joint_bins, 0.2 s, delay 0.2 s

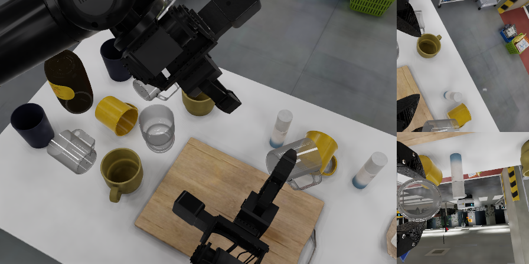R joints -21 -1 61 -83 63 63 -4, 573 -2 130, 99 -7 -12, 12 -11 99, 66. L joints -78 39 -59 -87 113 75 55, 594 164 263, 56 -9 -83, -43 -88 -19, 92. Camera 183 -15 837, 45 24 -86, 47 -88 0

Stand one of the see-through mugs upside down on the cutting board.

129 131 126 120 111 132 126 69 123 148 120 117 120 124 106 255
